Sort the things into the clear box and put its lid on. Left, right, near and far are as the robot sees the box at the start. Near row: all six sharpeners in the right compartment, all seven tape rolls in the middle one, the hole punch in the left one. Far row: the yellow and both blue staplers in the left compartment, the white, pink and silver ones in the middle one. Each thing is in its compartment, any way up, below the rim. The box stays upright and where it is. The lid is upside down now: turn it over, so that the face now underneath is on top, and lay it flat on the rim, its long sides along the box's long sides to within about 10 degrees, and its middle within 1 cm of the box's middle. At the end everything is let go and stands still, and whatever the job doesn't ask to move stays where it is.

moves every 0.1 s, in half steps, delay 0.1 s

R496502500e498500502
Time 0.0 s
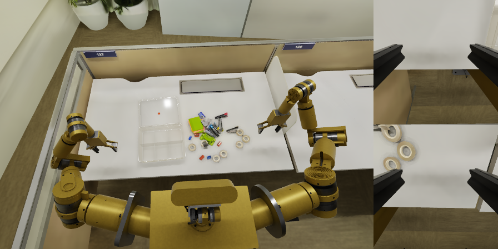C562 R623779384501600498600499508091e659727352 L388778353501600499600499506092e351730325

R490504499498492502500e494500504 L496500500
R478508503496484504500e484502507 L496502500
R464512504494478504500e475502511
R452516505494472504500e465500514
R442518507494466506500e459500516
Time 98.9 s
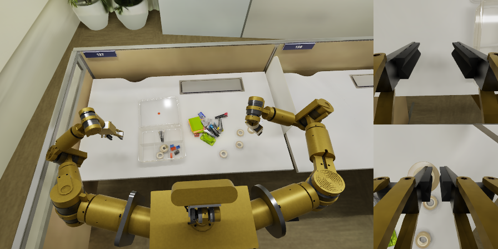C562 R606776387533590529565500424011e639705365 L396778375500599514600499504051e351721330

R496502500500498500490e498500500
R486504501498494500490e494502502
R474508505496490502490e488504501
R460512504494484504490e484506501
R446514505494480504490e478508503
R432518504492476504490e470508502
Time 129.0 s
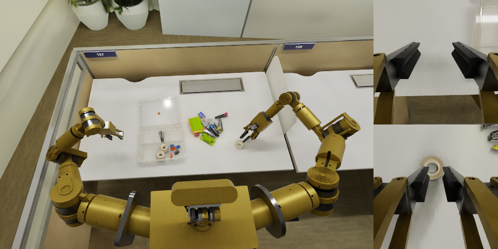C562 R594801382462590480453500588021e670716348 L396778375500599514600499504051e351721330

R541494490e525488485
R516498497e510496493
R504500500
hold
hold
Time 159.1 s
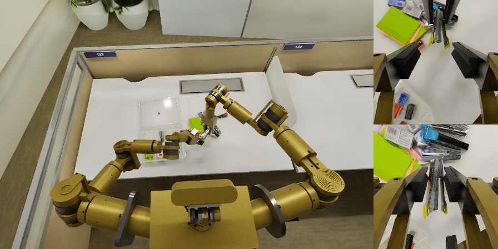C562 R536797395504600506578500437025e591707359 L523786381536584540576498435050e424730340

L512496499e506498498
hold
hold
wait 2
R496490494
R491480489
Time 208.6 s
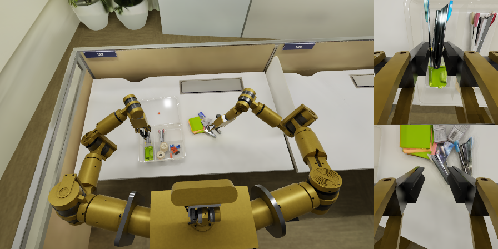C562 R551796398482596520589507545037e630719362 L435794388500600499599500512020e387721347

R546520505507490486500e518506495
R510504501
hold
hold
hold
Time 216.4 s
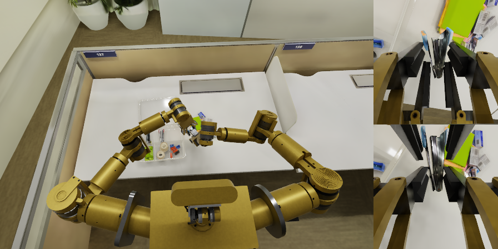C562 R515792386491587548580477556024e589719353 L510793392523597508579477557037e436710344

L500500498500500500464
L500500500500500500464
R498498500500500502518
R500500500500500502518
R500500500500500500516
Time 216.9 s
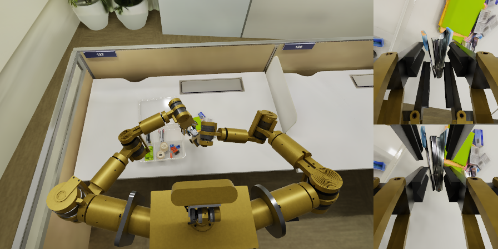C562 R515792386491587548580477555036e589719354 L510793392523597507579477557037e436710344

R500500500500500500505
hold
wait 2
R500490494
R503480490
R501478490
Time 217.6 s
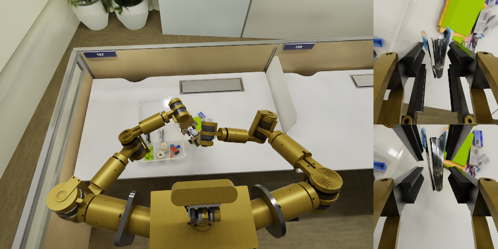C562 R515790385491587549580478555039e589718354 L510793392523597507579477557037e436709345

R500484494
R501454488500500500505 L500478500
R503422482500502500505 L500456500e491464512
R496446492 L502468504e491472510
R494484500 L495490510
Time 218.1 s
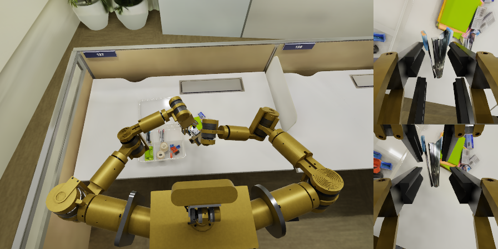C562 R516778383492587549581477554043e587713355 L511787391523597507579477557037e435706346

L500498502
hold
hold
L488502501e490504503
L455508509498504504490e473508511
L413516519494510506490e455512515
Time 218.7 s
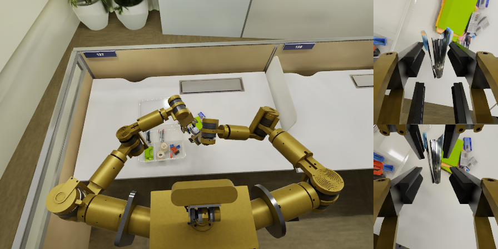C562 R516778382491587549581477554043e587712355 L507787393522597507581478555037e431706347

L378522523492514508490e435520518
L350526524491516510490e419524519
L333524519490518507490e407526517
L323522510488518505490e399526512
L328518500490518505490e402524504
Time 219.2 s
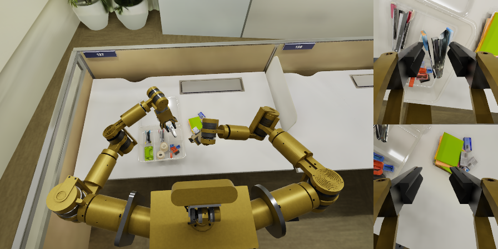C562 R516778382491587549581477554043e586712355 L468792397515599495591488540037e413711351

L340514495490516505490e410520499
L362510490490514501490e422516496
L397504488494510500490e438514494
L434504492496504502490e460508494
L476502497e488502499
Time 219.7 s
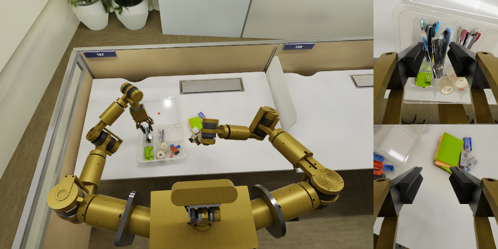C562 R516778382491587549581477554043e586712355 L436795395511598487596493528037e395715351

L494500502
hold
hold
hold
R508508502498498500500e514504505
R525526511492494502500e543516516
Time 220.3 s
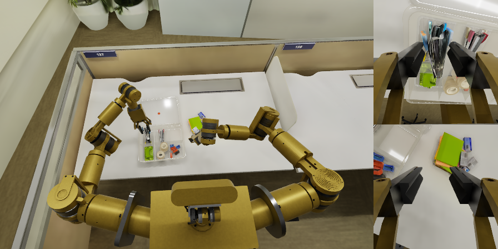C562 R516778382491587549581478555043e589713355 L435795395511598486596494528037e394715350

R551548521484492503500e581528525
R579564528480492503500e613538528
R596568531480492505500e635538522
R609564528480492507500e650536512
R613552524484494507500e650528500
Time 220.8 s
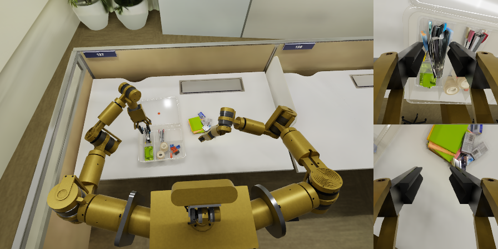C562 R534793387482593531574492567043e614720360 L435795395511598486596494528037e394715350

R605538522490496507500e635516490
R587526517494498506500e607508486
R557516511e567504488
R528508506e526500495
R508502500
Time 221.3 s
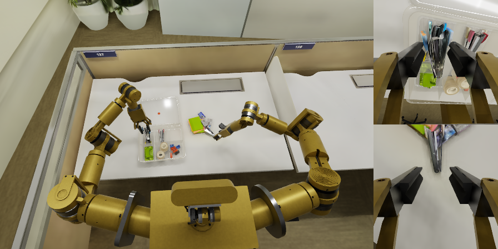C562 R551799390477594525572500569043e638723359 L435795395511598486596494528037e394715350

hold
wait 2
R494508508500496500500 L500506498500504498490
R489516515 L500512496500510498490
R489516513500496500500 L498514498500510500490
R487516511500494500500 L500514498500508500490
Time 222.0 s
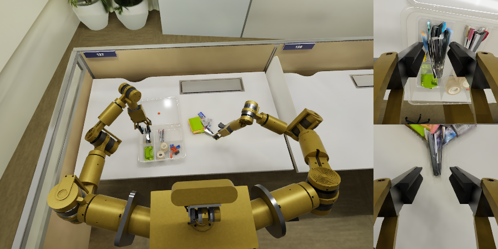C562 R549801392475594524570500571043e638724359 L436796395511598486597492523037e394716350

R489518513500494500500 L500514498502508500490
R491518512 L500514500502508500490
R494522508500496500500 L500516498500508500490
R492526506 L498516498500508500490
R496524506498498500500 L498514498500508498490
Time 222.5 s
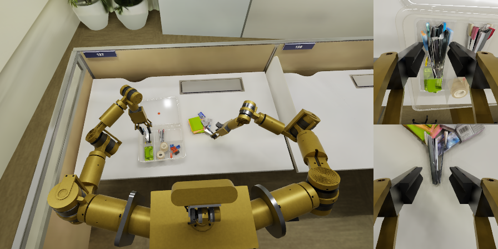C562 R547805395474594524567500574043e636726358 L436800394510599486598492516037e394717350

R496524504 L498514498
R496526502 L498514498
R496524500 L498514496
R498514500 L498508498
R500504498
